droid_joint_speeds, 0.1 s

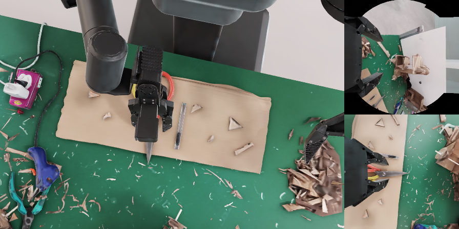R joints 20 -11 24 -131 -71 73 -76, 209 -57 28, 30 6 -95, 18 -98 -1, 54. L joints 55 8 46 -161 23 47 -36, 272 324 245, 79 -24 -56, -30 -95 -2, 108. Camera 349 33 983, -19 -4 -98, -23 97 0

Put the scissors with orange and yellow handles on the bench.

[-0.05, -0.10, 0.09, 0.05, 0.01, -0.14, 0.06, 0.51, 0.00, 0.00, 0.00, 0.00, 0.00, 0.00, 0.00, 0.00]
